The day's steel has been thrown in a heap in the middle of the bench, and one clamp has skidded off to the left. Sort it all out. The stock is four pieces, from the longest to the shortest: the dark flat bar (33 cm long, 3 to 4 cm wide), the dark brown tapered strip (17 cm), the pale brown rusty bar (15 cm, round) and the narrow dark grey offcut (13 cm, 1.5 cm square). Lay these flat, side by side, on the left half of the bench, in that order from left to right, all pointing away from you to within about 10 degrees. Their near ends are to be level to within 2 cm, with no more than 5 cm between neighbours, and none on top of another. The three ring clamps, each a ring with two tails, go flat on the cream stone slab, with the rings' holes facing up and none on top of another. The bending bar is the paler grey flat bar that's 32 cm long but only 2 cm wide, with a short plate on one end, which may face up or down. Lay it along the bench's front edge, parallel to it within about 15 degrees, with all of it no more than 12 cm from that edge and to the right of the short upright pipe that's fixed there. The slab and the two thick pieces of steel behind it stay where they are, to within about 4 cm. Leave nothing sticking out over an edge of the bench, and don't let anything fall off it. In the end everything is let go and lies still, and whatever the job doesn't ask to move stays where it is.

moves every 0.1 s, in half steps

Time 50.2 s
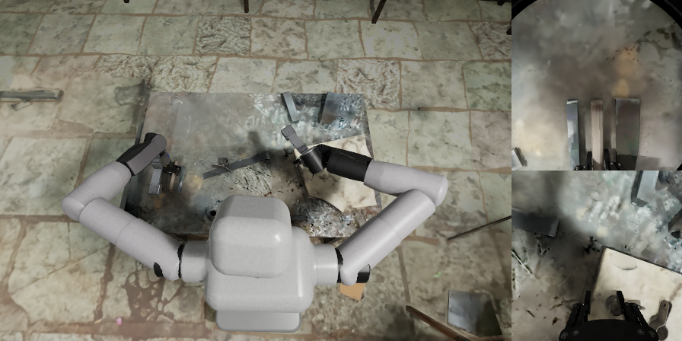C567 R549757370501590543584476548037e614670303 L408782361500600500400500508017e387676298

R359516500502514513500 L500510500500500500514
R359516497499514513500 L500504500500500500512
R356516496499512513505e409548569 L500502500500500500509
R359514500500514514505e405560560
R356520492497516517505
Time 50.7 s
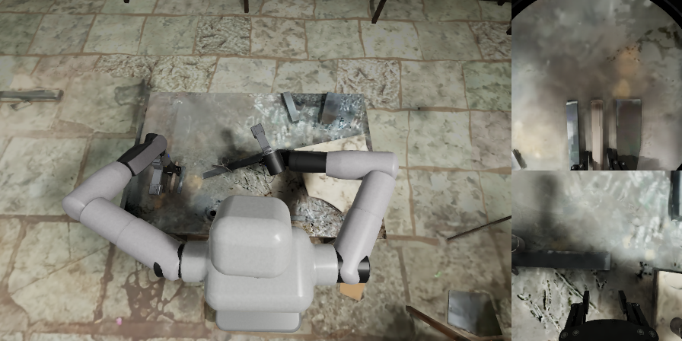C567 R510761370496590544594488533043e588679323 L408783361500600500400500508028e387676298

R357518494498516516500
R355516495498514516500
R357516494498514516500e388564519
R370514495499514513500e395566507
R381518490494514513500
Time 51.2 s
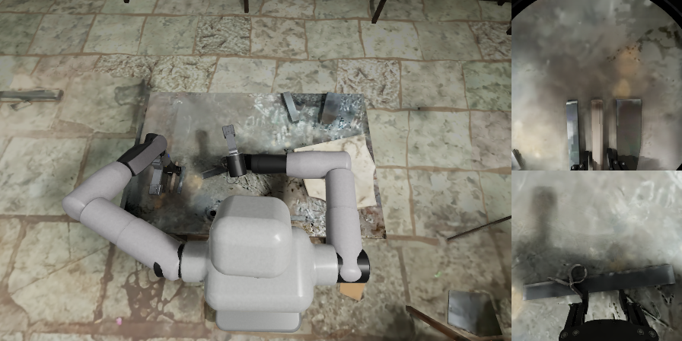C567 R476764370491589545598501519045e562691329 L408783361500600500400500508028e387676298

R415510494497510509500
R446506495499506506500
R477504498e481524493
R492502498e495522496
R498504497
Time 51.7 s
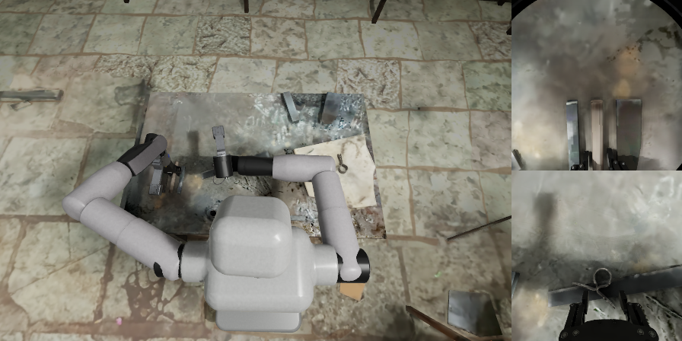C567 R467765370489589545599504515045e552696328 L408783361500600500400500508028e387676298

hold
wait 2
R498516508500502500506 L500488500
R498532516500506500506 L500476500
R496550519 L500452500
R494560523 L498436501
